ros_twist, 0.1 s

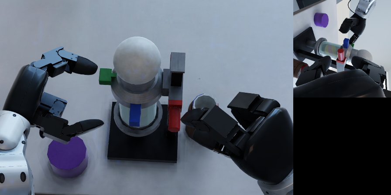R 320 -58 181, 46 83 -31, 1 35 94, 41, tips -15 51 128, -17 101 125, -50 35 57. L 380 78 148, 16 -95 -26, 99 17 -1, 72, tips 13 38 127, 13 120 135, 44 38 56. Camera 4 -1 863, 46 1 -89, 2 -100 0

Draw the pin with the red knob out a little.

right_twist: {linear: {x: 0.012, y: 0.012, z: 0.015}, angular: {x: -0.09, y: -0.11, z: 0.03}}
right_gripper: {position: 0.038}
right_thumb: {thumb_x: 0.000, thumb_y: 0.000, thumb_z: 0.000}
right_index: {index_x: 0.000, index_y: 0.000, index_z: 0.000}
right_middle: {middle_x: 0.000, middle_y: 0.000, middle_z: 0.000}
left_twist: {linear: {x: 0.000, y: 0.000, z: 0.000}, angular: {x: 0.00, y: 0.00, z: 0.00}}
left_gripper: {position: 0.078}
left_thumb: {thumb_x: 0.000, thumb_y: 0.000, thumb_z: 0.000}
left_index: {index_x: 0.000, index_y: 0.000, index_z: 0.000}
left_middle: {middle_x: 0.000, middle_y: 0.000, middle_z: 0.000}
